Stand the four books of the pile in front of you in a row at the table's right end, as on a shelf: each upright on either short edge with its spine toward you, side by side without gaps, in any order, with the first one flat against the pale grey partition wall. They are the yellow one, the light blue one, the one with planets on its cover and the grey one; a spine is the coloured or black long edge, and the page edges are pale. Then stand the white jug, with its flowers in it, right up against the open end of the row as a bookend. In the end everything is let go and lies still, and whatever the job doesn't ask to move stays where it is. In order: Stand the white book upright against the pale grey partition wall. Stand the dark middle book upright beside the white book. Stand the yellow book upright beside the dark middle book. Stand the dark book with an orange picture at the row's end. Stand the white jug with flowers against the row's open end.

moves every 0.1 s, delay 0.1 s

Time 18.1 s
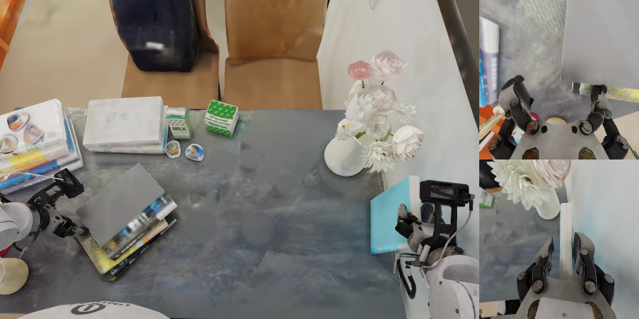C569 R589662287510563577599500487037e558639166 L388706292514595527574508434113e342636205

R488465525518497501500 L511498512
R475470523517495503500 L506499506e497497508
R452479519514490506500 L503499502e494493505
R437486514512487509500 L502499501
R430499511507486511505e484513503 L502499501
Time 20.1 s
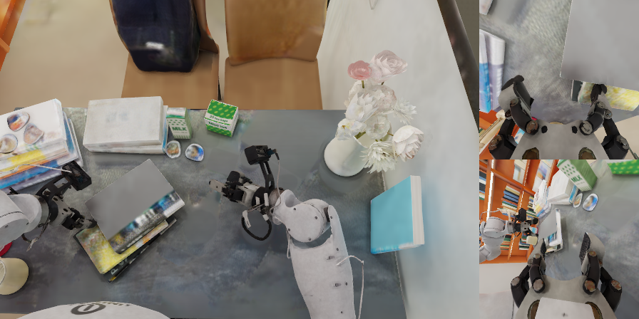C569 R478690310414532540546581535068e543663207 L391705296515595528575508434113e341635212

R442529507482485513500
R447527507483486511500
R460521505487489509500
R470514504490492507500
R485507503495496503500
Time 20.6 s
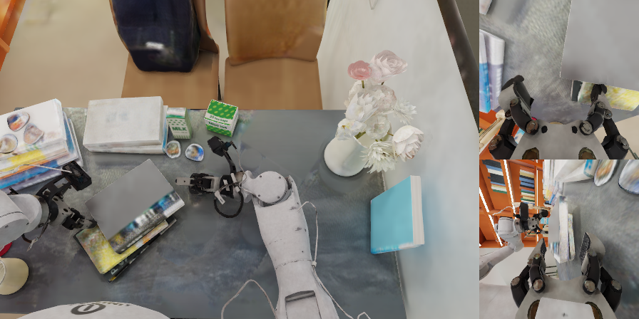C569 R455702313403521513523595520068e531664229 L391706296515595528575508434113e340635212

R494502501 Le497496502
Le497496502
R500501498
R500501498
hold
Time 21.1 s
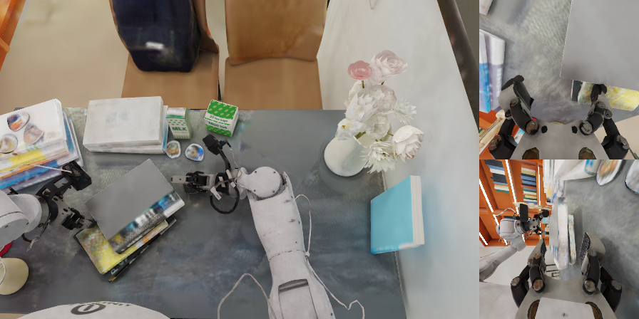C569 R454702313403520512522596519068e527663233 L391705296515595528575508434113e340634212

R491501496
R481501493
R477500491
R479499491
R481500493
R481500493
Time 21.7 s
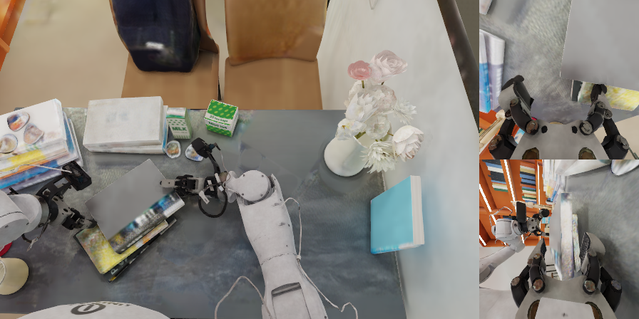C569 R446702311403521512523595519068e525664231 L391705296515595528575508434113e340634213

R488496495499500500479
R495492496500500500479
R497483497500500501476
R496475497500500501487
R495472496501500501484
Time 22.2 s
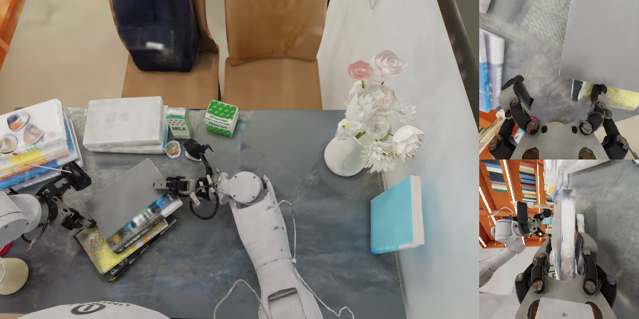C569 R442699309403521512523596518043e524665229 L391706296514595528575508434113e340634213

R496473496501500501489
R497484497500500500464
R499492499500499500468
R500497499500500501473
R499498499500500501473
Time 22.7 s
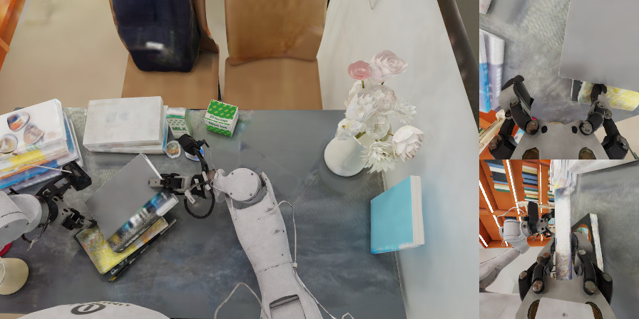C569 R440691308403521512523596518029e525665226 L391706296515595528575508434113e340634213

R499498499501500501473
R499497499
R499498499
hold
hold
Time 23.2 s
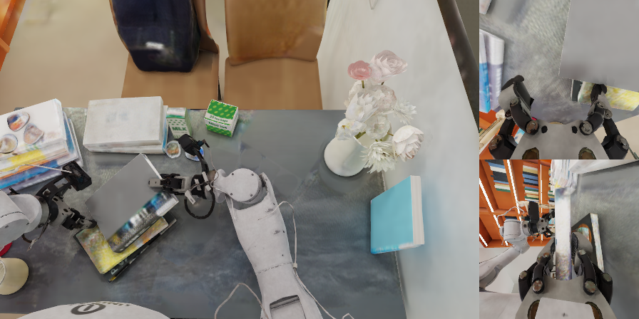C569 R440691308403521512523596519029e525665225 L391706296515595528575508434113e339633212

hold
R511493497499502501490 L496499491500502500500
R523487494499504501490 L493498482500503500500
R541480491499507502490 L487498467499506501500
R551476490498509503490 L485498458499508501500
R559478489500512500490 L483505457499508502500
R563480488501513497490 L485512460499507502500
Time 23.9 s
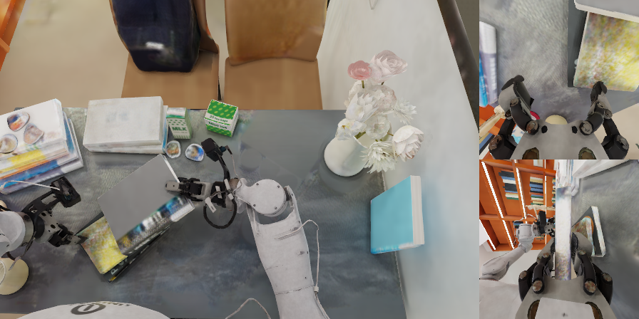C569 R459681302404518523522597514029e535665211 L386704283518594528568509427113e332621205

R568485489503515494490 L489519474498504501500
R570488490504517491490 L494522487498502501500
R571492491504517489490 L497515496
R571492491504516487490 L499506497
R571493492504517486490 L498501499
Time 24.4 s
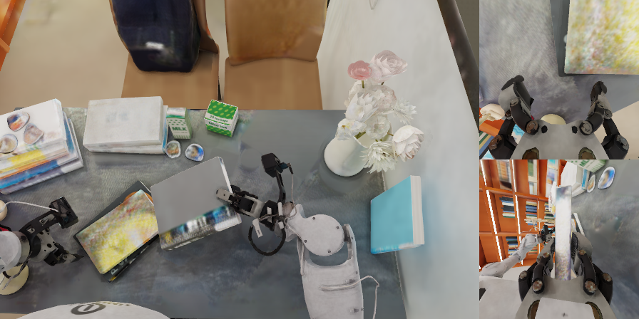C569 R489675297416528547537592511029e545660190 L384711276519595527565508424113e330616202

R571494492504517485490 L498501499
R570495490502516484490 L498501499
R569496489502515483490 L498501499
R567496487502515482490e494484471 L498501499
R566497486501515482490e490486473 L498501499
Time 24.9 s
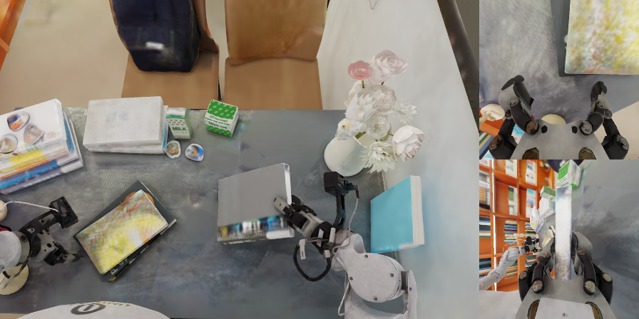C569 R524673291442545568563578501029e549650171 L384711276519595527565509424113e330616202

R563496485500514482490
R562497484499514480490
R556496487499509478490
R549495491499505476490
R538493497499500476490
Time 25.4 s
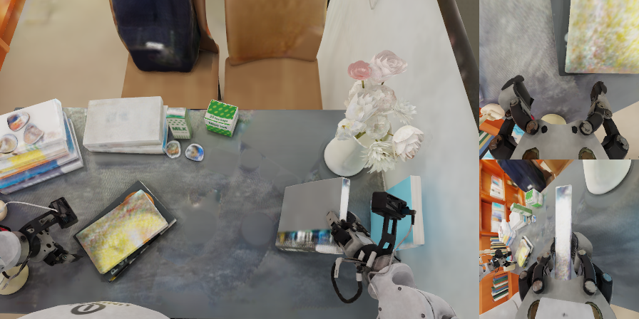C569 R553673283476561575584552485029e547643161 L383711276518595526565509424113e330615202

R529491500499496477490
R525491502499494477490
R524492503498494478490e515493505
R522492503498495479490e514494505
R521491504499495480490
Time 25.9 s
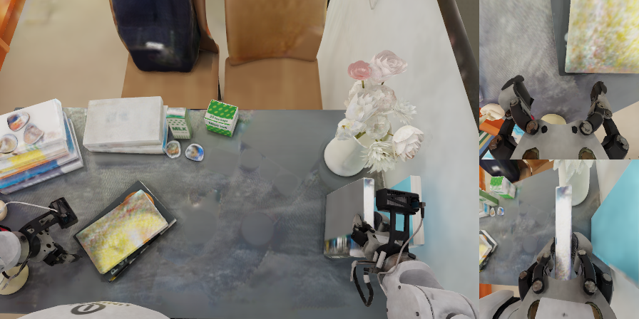C569 R566671282496571571598515490029e554638161 L383711276518595526565509424113e330615202

R513498503500496488490
R506506502501499495490
R503510502
R503510501
R503505501
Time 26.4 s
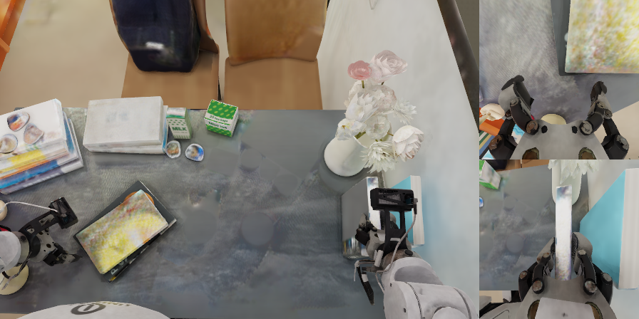C569 R570673283503571570600501495029e556636161 L383711276518595526565509424113e330616202

R503502500
R503501500
R503501500
R503501500
R503501500
R502501500
R502501499
R502501499500500499514 L507500505500501500500
R502501499499500499514 L515500510500503500500
R501501499499500500512 L518499513
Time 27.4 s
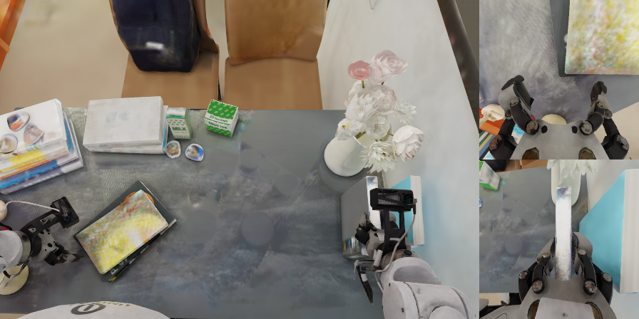C569 R571673283504571570600500494034e556636161 L385711277518595526564509423113e331618203

R499499501 L516498514
R500488509506500500500 L518499517
R500477517512500499500 L524499520
R500467524517500499500 L526498522
R500462528520500500500 L526497522
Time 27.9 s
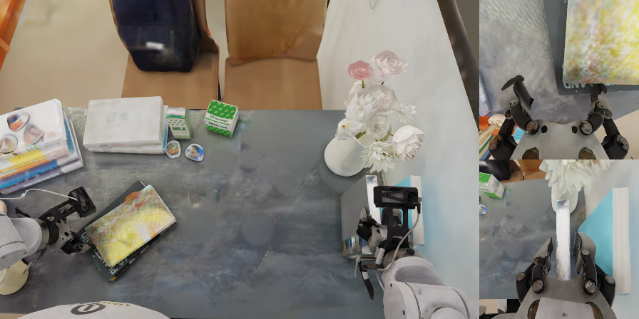C569 R571666289505561579600500494041e552639161 L395711284518595525563509423113e338631207

R487469522523501505500 L523498520
R474479515524502509500 L521498518
R458498504522501512500 L512498510
R449507499521501513500 L506498505
R462527496506501499488e462505490 L502499501
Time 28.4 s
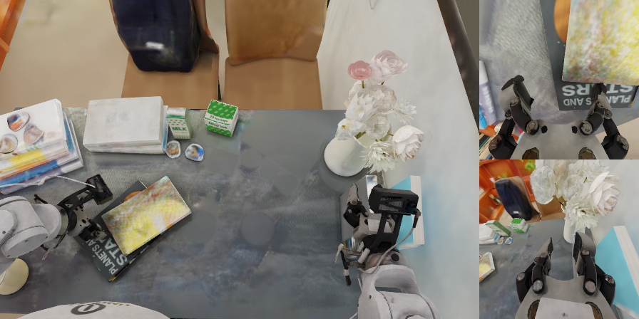C569 R558657296502523597599514494041e540644159 L402711290519595526563509423113e343638212

R480540498494501483488e485502498 L502499501
R491539500490500476482
R492537501489500475488
R493536501489500474484
R492536501489500475489
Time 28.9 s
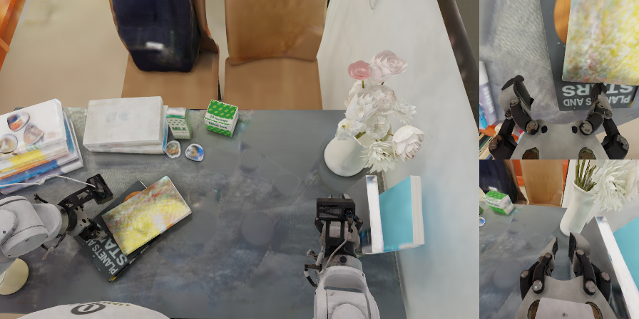C569 R553675295515534593597476493019e534646158 L402711291519595526563509423113e343638212

R495538501486502477489
R497539501484504479494
R502537500482508484492
R506537498480513489500
R510534499480516492500
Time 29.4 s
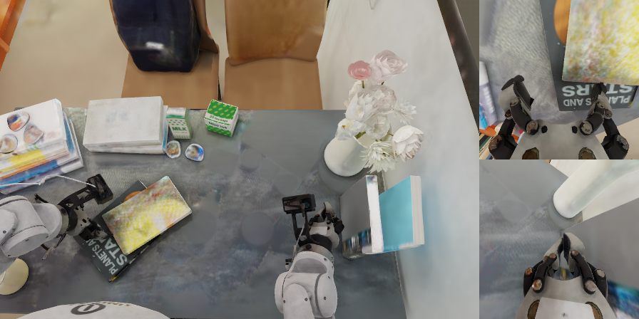C569 R555697292543554573579439498000e534654169 L402711291519595526563509423113e343638212

R510533500480517493500
R510531500480517493500
R510531500480517494500
R511523501486513496500
R513515503491508497500
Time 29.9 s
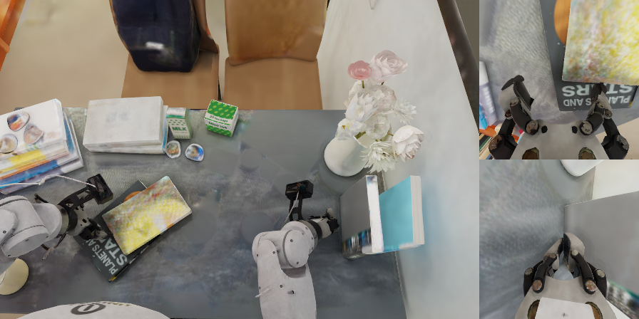C569 R562713290566567535572430499000e526665188 L402711291519595526563509423113e343638212

R513507502495504499500e488504513
R513502502e488502505
R512500501
R514500500
R516499500
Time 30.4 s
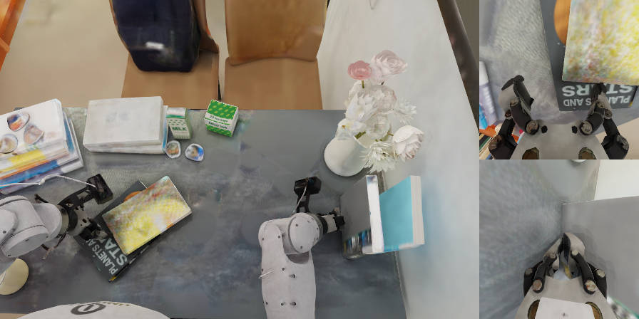C569 R567716290567568530571430500000e523666193 L402711291519595526563509423113e343638212

R519498500e499500501
R520498500e497500501
R519500499
R518500500
R519499500 Le497497503
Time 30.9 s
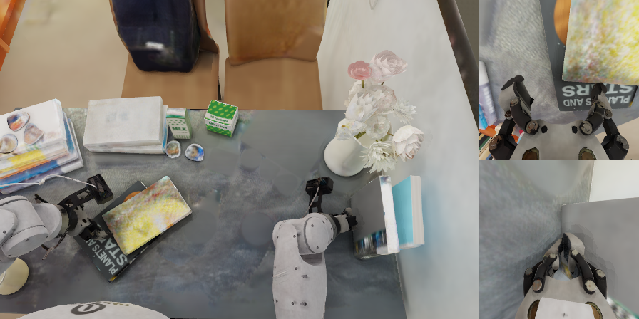C569 R575716290567568530571430500000e524666193 L402711291519595526563509423113e343638213

R520498501 Le497496503
R520498501
R520498501
R520498500
R521498500
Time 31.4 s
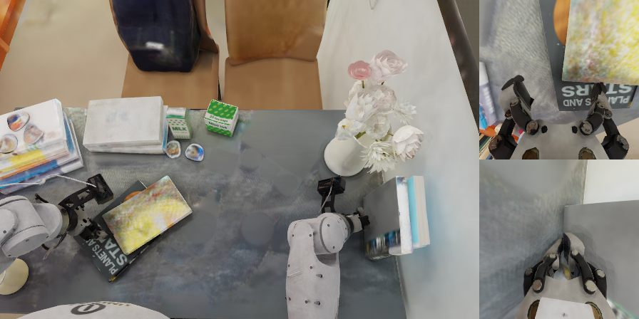C569 R584716290566568530572430500000e528666194 L402711291519595526563509423113e343638213

R521498500
R514498500
R508498499
R503499500
R503498500
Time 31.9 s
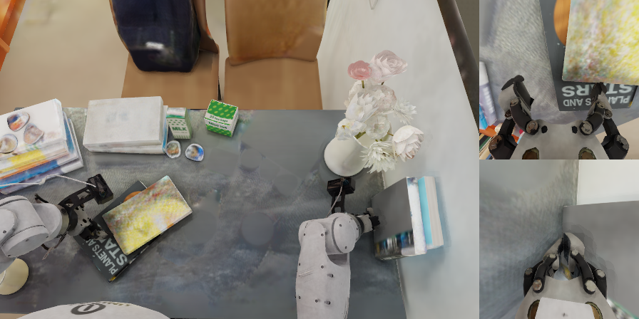C569 R589716290567568530571430500000e530666195 L402711291519595526563509423113e343638213

R503498500
R503499500
R502499500
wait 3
R503499500
R505499500
R506500500
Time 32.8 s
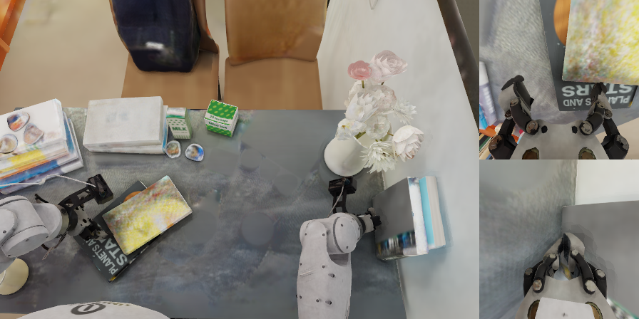C569 R590715290567568530571430500000e531666195 L402711291519595526563509423113e343638213

R506500500
R506500501
R506500501
R500500500
R500500500
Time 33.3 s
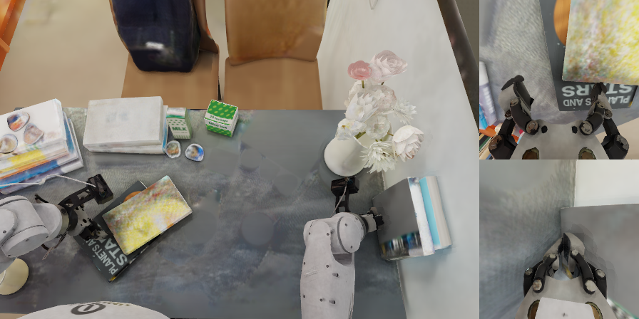C569 R591716290566569530572430500000e531666195 L402711291519595526563509423113e343638213

hold
hold
hold
R490495499500500501500
R479491498
R466489501505498512514
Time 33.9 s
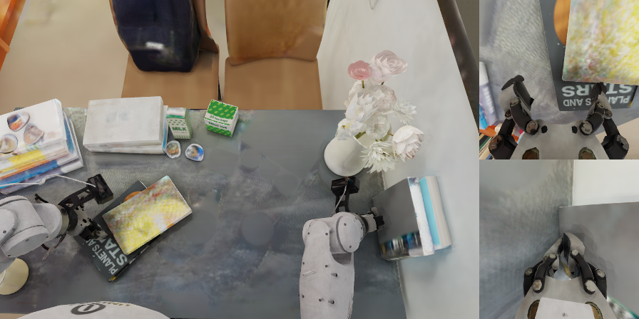C569 R589713290567568529571430499000e530666194 L402711291519595526563509423113e343638213

R459491502509497523508
R465487502511498528510
R468488501512498530500
R471487501512498530510
R471488501512498530508
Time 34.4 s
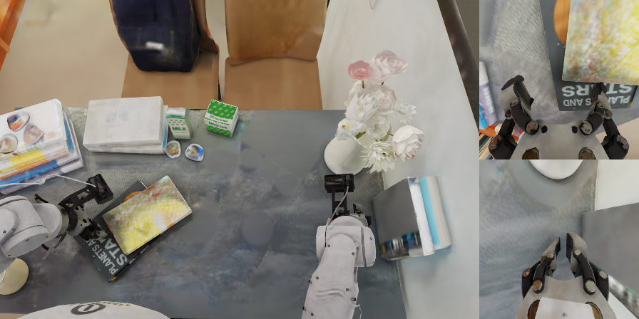C569 R572708292532583546594467495012e524666191 L402711291519595526563509423113e343638213

R471488502512498530512
R470488502511498531508
R461489504508497531513
R452491506506496531510
R439494509502493530515e512499499
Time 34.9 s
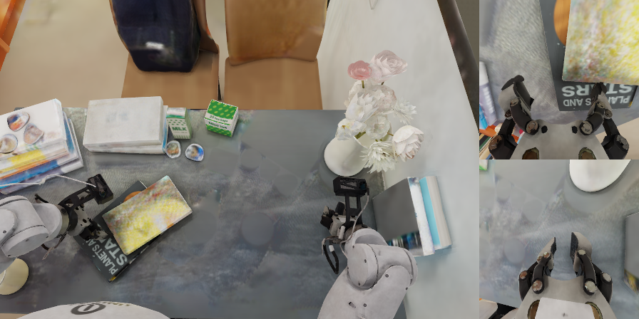C569 R551701295479575563596528500032e520666192 L402711291519595526563509423113e343638213

R433497510498491527510e518499499
R429500507494489524514
R428500508494489524509
R427496512496489524513e508502514
R426497511495489525509e511501514
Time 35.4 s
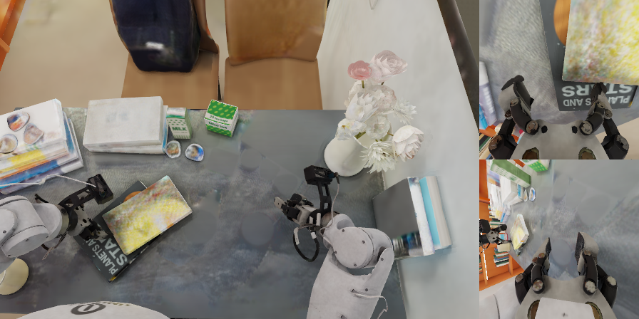C569 R521700300442561554576564510050e523667197 L402711291519595526563509423113e343638213

R429502508493489522511
R428502508492490522507
R426504509489490521506e499502529
R427508509486489519500e503500534
R435512506486489514500
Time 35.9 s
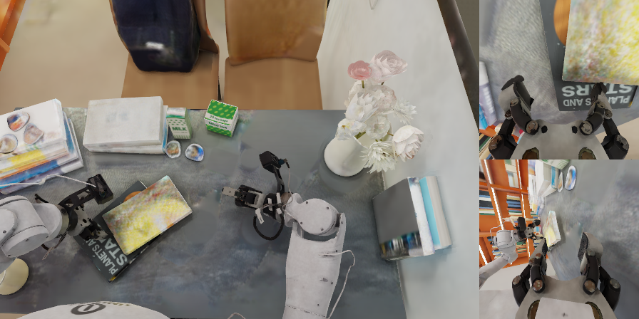C569 R483702306413537532541591507063e523667209 L402711291519595526563509423113e343638213

R439510506487490513500
R452506505490493510500e497496530
R464503504492495508500e504496523
R483504500496497503500
R492501499
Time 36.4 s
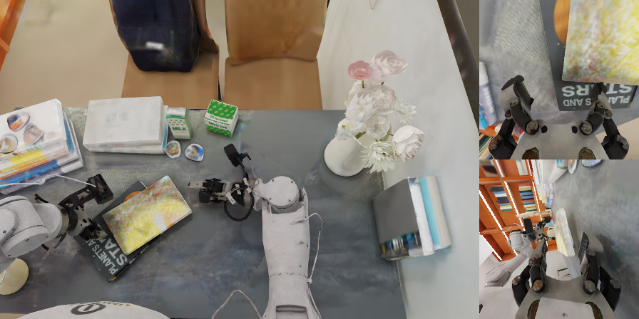C569 R464705309405526517526596495063e523666222 L402711291519595526563509423113e343638213

R497499499
R497499499
R497499499
R497499499
R498499499
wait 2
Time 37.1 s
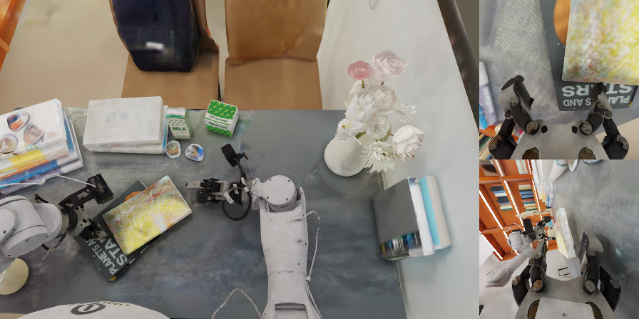C569 R463705309405526517526596496063e523666222 L402711291519595526563509423113e343638213

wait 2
R491502496
R482503492
R479503489
R482502491e505501494
R486501493e509500497
